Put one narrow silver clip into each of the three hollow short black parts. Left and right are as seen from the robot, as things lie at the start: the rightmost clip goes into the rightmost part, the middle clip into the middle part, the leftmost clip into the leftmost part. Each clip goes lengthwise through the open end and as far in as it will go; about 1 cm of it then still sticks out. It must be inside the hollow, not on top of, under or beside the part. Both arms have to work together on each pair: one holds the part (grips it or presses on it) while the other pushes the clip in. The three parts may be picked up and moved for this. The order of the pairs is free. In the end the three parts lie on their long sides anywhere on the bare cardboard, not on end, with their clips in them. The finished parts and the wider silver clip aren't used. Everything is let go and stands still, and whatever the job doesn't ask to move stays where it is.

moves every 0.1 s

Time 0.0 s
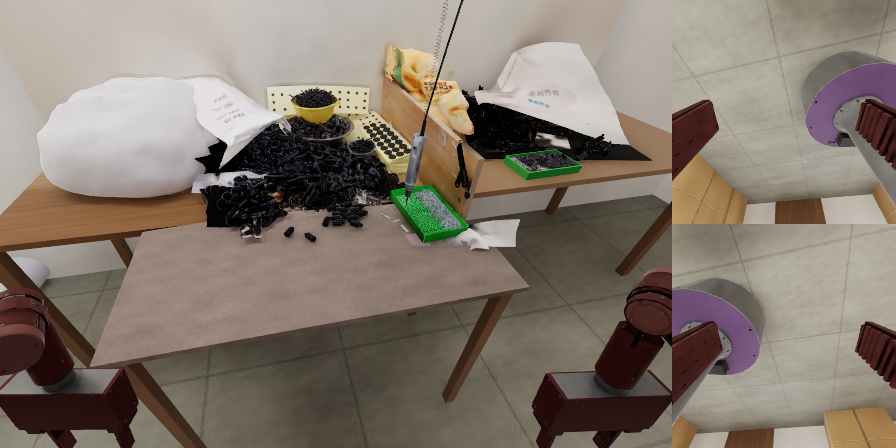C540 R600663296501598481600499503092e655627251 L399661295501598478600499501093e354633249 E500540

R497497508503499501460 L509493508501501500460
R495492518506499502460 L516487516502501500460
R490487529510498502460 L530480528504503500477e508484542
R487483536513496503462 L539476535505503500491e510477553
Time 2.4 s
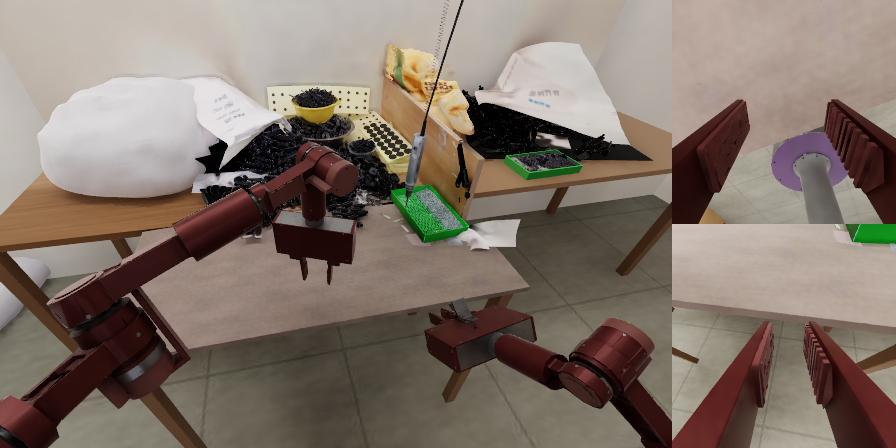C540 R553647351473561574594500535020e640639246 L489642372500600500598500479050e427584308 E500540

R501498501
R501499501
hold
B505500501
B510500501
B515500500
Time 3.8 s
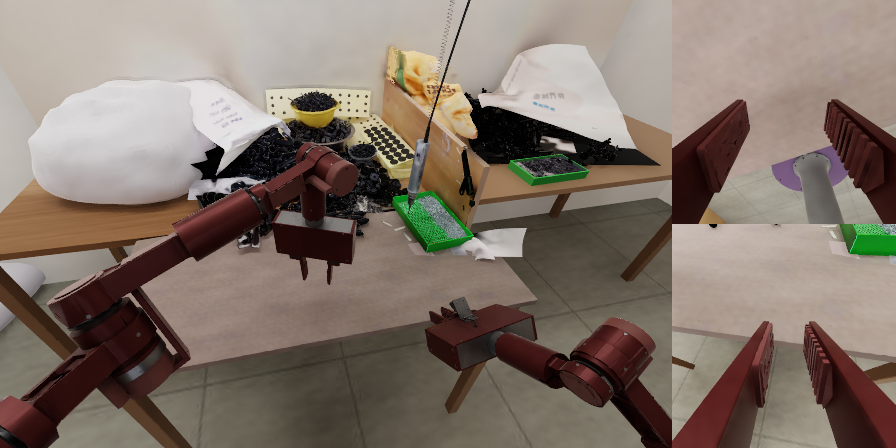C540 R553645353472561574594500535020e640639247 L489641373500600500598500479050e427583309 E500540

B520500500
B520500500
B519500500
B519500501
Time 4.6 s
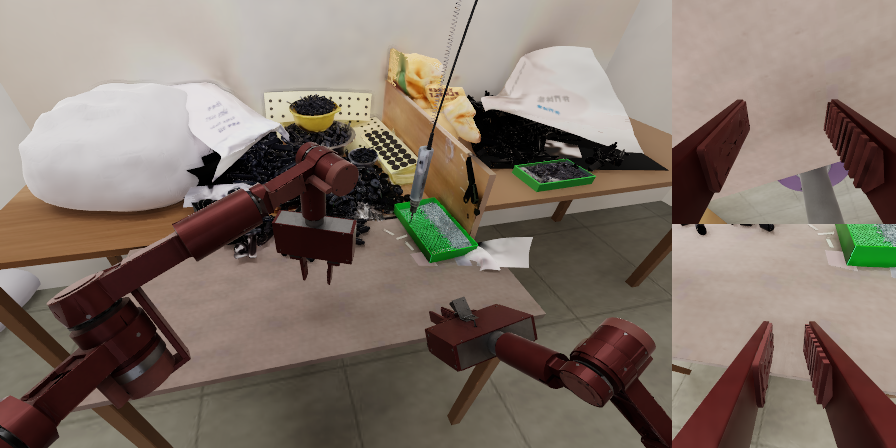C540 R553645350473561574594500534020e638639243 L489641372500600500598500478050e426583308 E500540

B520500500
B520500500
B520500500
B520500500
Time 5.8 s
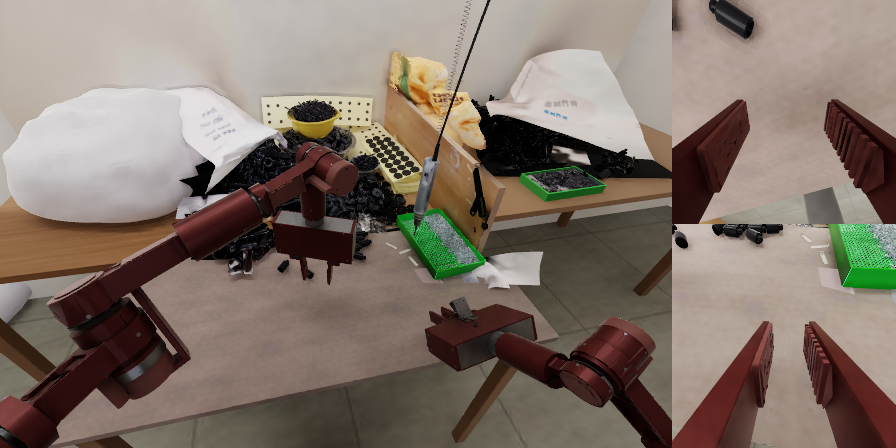C540 R553646351473561574594500535020e639640245 L489642372500600500598500479050e427584308 E500540

B520500500
B520500500
B520500500
B520500500
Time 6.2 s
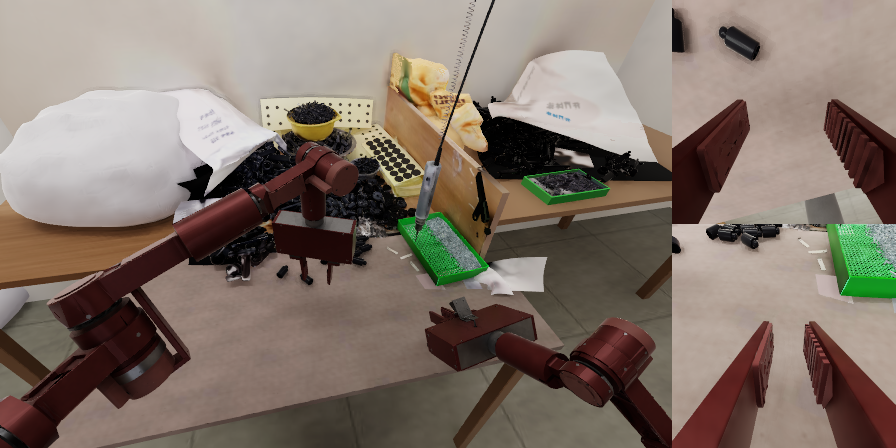C541 R554649350472561574594500535020e641642244 L490645370500600500598500479050e428587307 E500540

B519500500
B519500500
B519500500
B520500500
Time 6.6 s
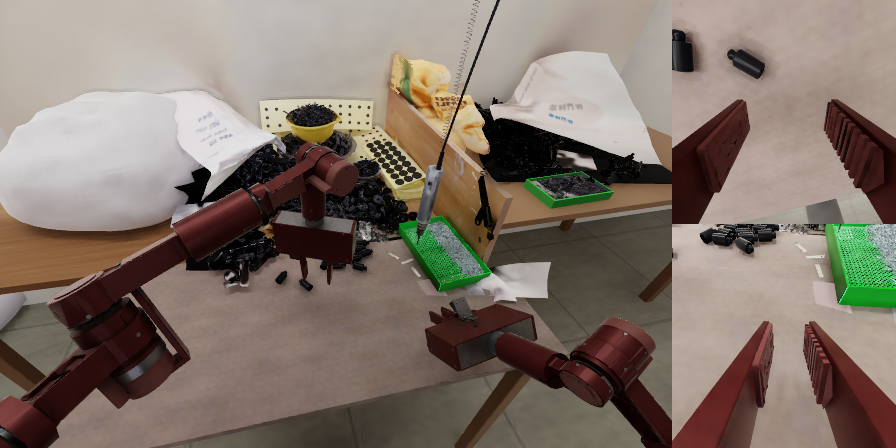C540 R551648350473561574594500534020e637642244 L487644372500600500598500478050e425586308 E500540

B520500500
B520500500
B520500500
B520500500
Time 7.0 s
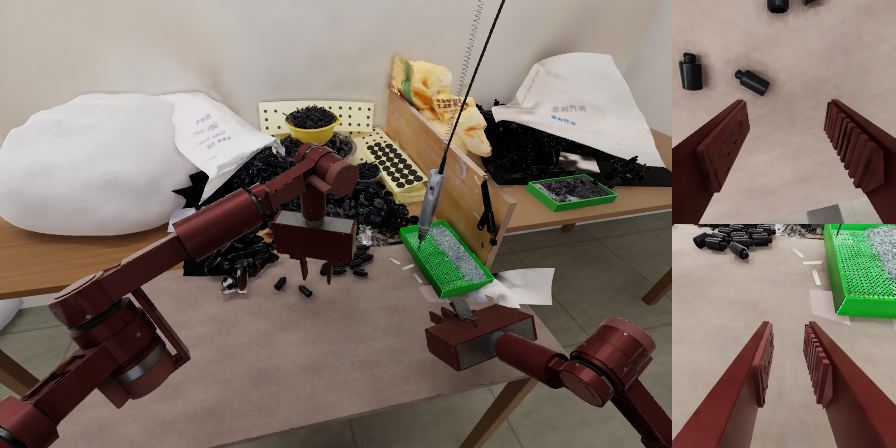C539 R558649349472561574593500535020e645643244 L494645370500600500598500480050e432587305 E500540

B520500500
B520500500
B520500500
B520500500
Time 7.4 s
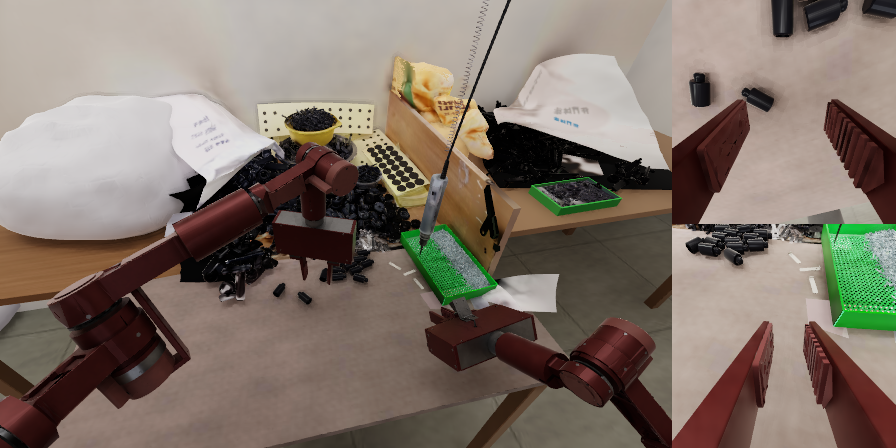C540 R554644350472561574594500535020e641638245 L490640371500600500598500479050e428582307 E500540

B519500500
B519500501
B519500500
B520500500
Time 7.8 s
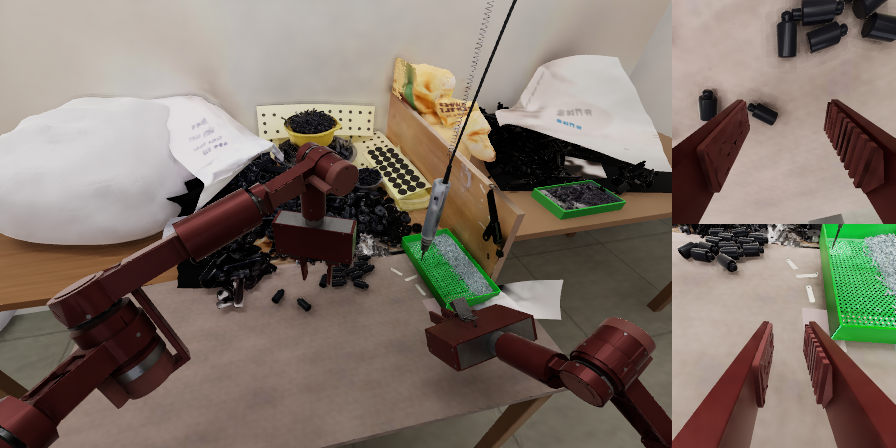C540 R551647354472561574594500535020e638641249 L486643374500600500598500480050e425585310 E500540

B520500500
B520500500
B520500500
B520500500
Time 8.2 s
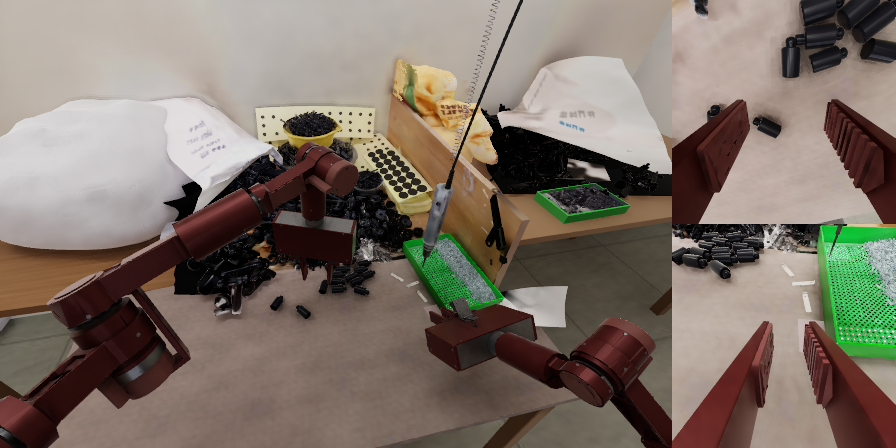C540 R553645352472561574594500535020e640639246 L489641372500600500598500479050e427583308 E500540

B520500500
B520500500
B520500500
B520500500
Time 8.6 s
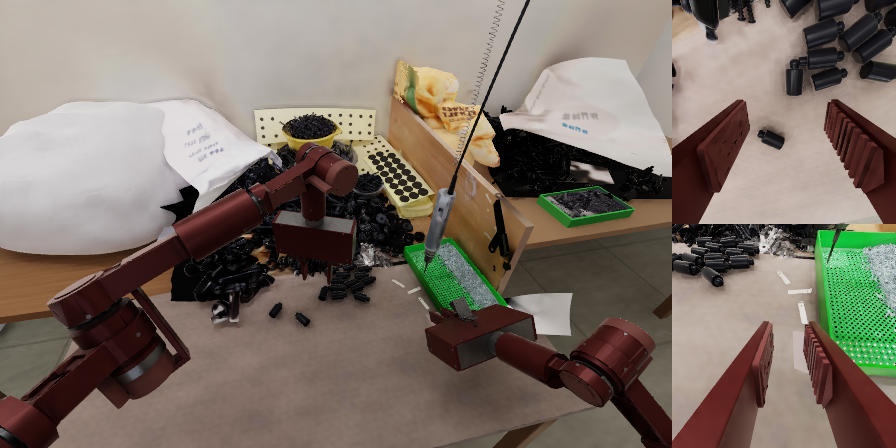C540 R552648353473561574594500534020e638642247 L488644374500600500598500478050e426586310 E500540

B515500500
B510500500
B505500500
hold
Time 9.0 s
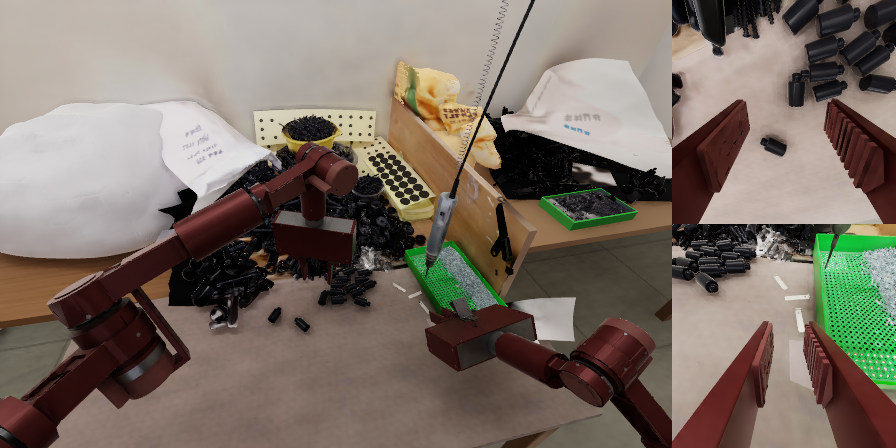C539 R555645349472561574594500535020e641639244 L490641370500600500598500479050e428584306 E500540

hold
hold
R502499507499500500500 L502504499
R503498515 L504508500
R501500525498501500500 L506515500499499500500
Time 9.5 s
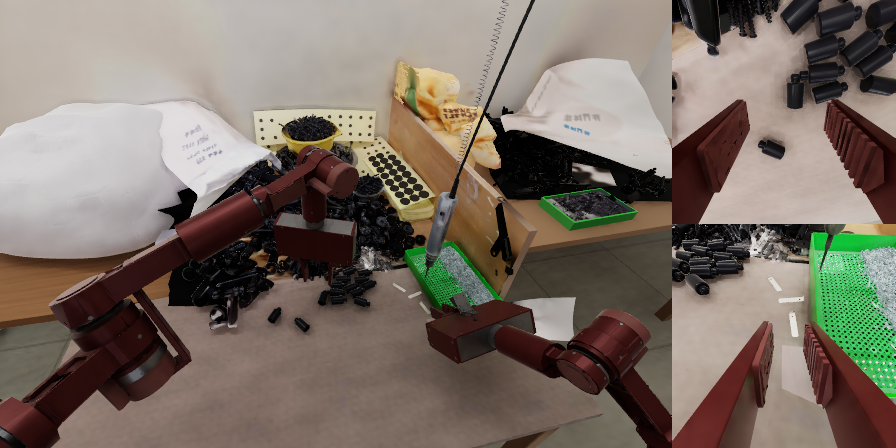C539 R556646354473563573594500534020e640639247 L491644370500600500598500480050e429584306 E500540

R499504532497501500500 L508520500
R497505526 L506517499
R496506517 L504511499e499498501
R497504508e490504503 L502505500e497496502
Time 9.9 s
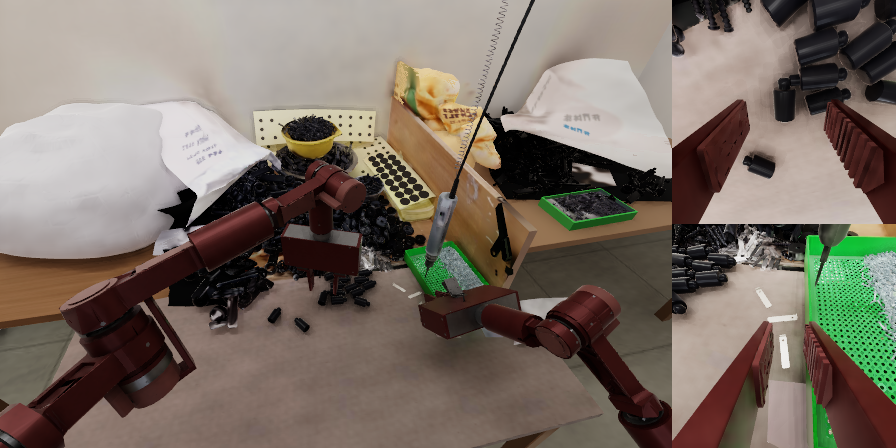C539 R556647364474564572595501533020e636637252 L495649371500600499598500478050e432584307 E500540

R499501502e493504500
hold
hold
hold
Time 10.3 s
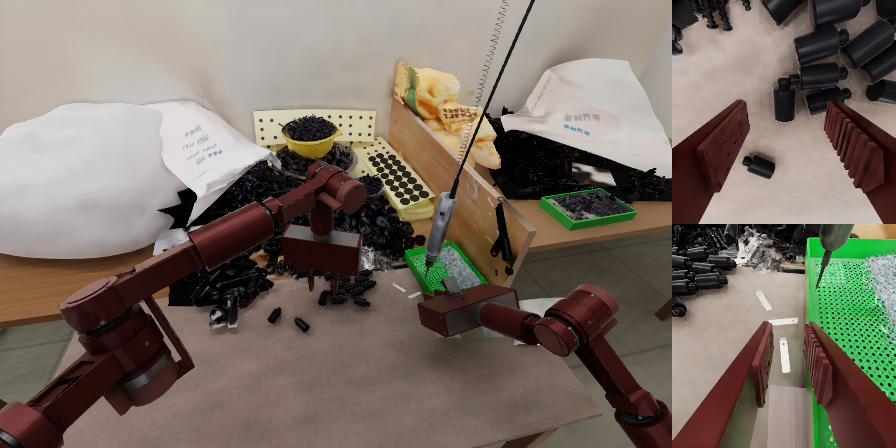C539 R555648364473564572594501534020e635639253 L494650370500600499598500479050e431585305 E500540

R499502501499500499480 L499501498501499500461
R499505501499500499480 L498501496501499500461
R498510501 L498503496500500500482
R497514501500499499500 L498504496
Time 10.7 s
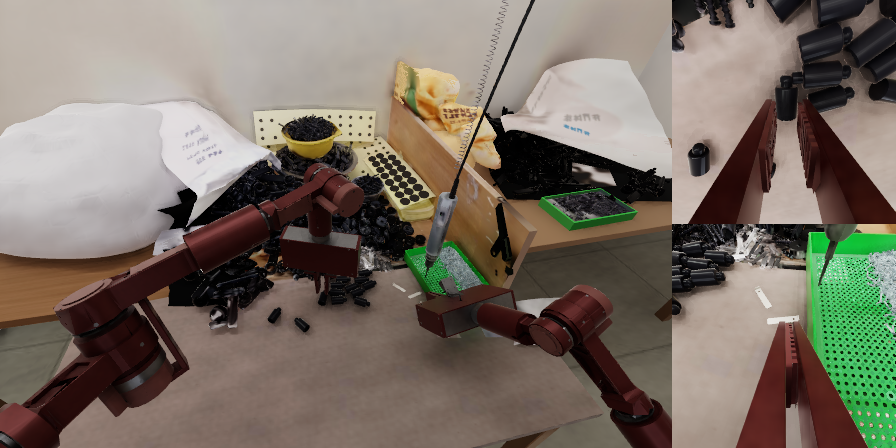C539 R554650364474565572594500534000e634639253 L493651369500600500598500480013e429586305 E500540

R498516500 L499507498
R499515500 L499510499e495498501
R500514500e497505491 L500510499e495498502
R500512500e497505492 L499511500
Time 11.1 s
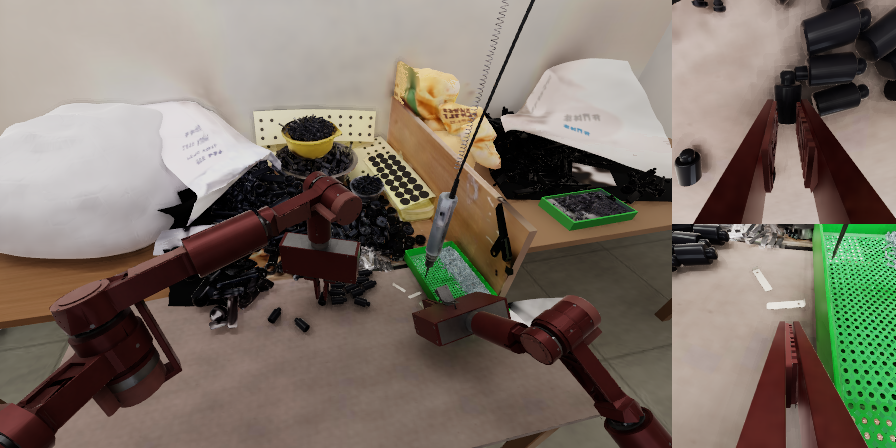C539 R554657364474565571594500535000e634641250 L493654368500600500598500480012e428587305 E500540

R499509499 L500508500
R500506500 L500506500
R500504500 L499503498
R500504500 L498501496
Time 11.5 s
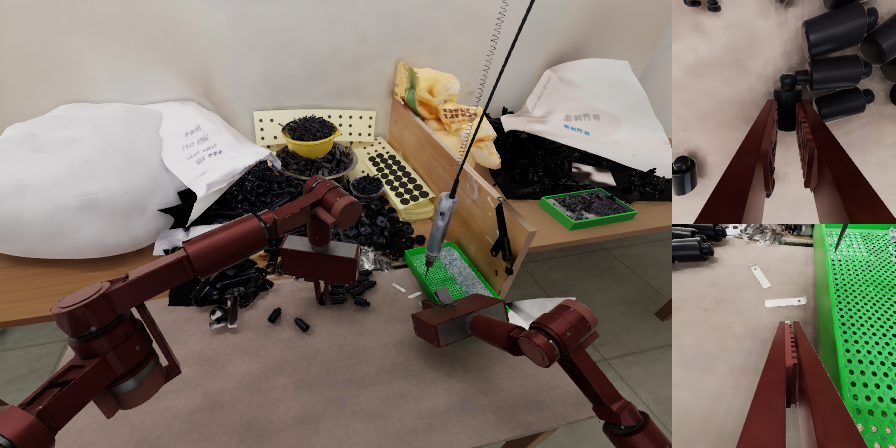C539 R553658365473564572594500535000e633641249 L493656368501600500598500480012e427587305 E500540

R498503498 L495501493e486499503
R496502496 L494501491e483500503
R492502493 L493501491
R490502492 L494500491
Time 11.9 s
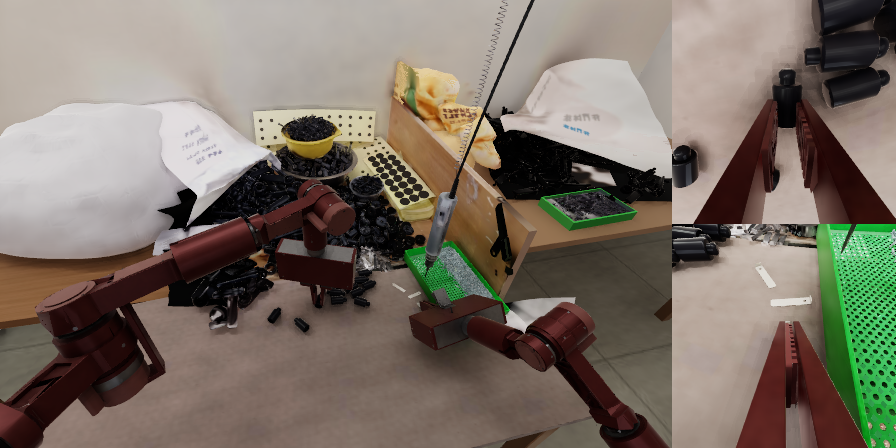C539 R553657364475564573594499534000e632641248 L492655366500600501598500479012e422587308 E500540

R489502491 L493500491
R489502491 L493501491
R492502493 L495501493
R494502495 L497501495
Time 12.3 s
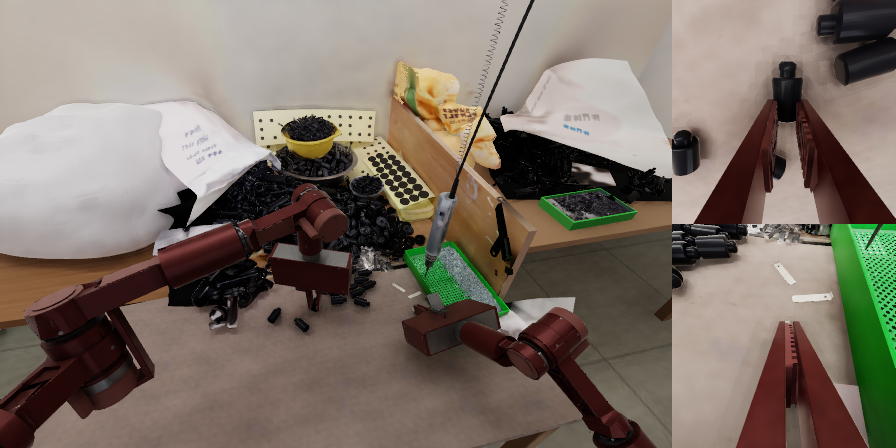C539 R549657362475563573594499534000e630642248 L490655363500600501598500479012e417589308 E500540

R497494497 L498494497
R499487498 L499486499
R503486492502499501519 L501486503500499500537
R506487486504498502519 L502488508500499500537
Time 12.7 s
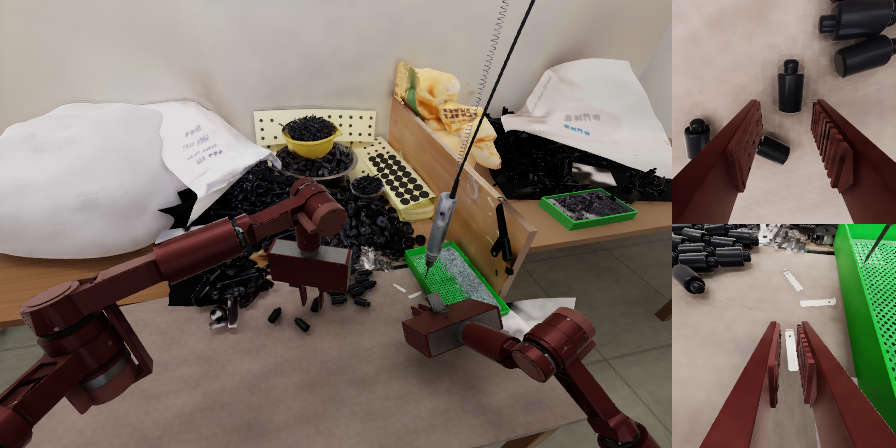C539 R547654358472563573593499536014e632643247 L488652362500600501598500481040e416588307 E500540

R509490484506496503508 L501491507500500500516e503487504
R509490484509495504500 L501493504e501489503
R506497492508495503500 L501496502
R502503499507496503500
